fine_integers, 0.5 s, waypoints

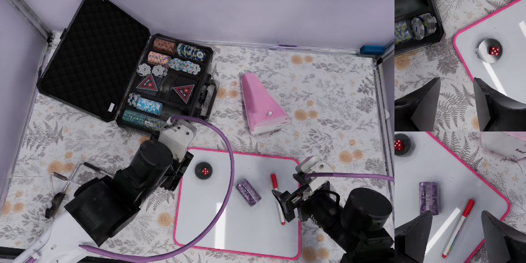R 286 -199 154, 64 51 -57, 63 -77 2, 62. L 324 71 157, 59 -34 -73, -49 -87 0, 39. Camera 222 3 759, 28 2 -96, 7 -100 0
28638,-19899,15432,-24028,-8739,-12626,6179,32404,7090,15681,26679,-7046,10494,3893

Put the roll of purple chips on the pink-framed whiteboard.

27510,-19730,15372,-23834,-9074,-11932,6218,32407,7088,15695,26677,-7041,10498,3976
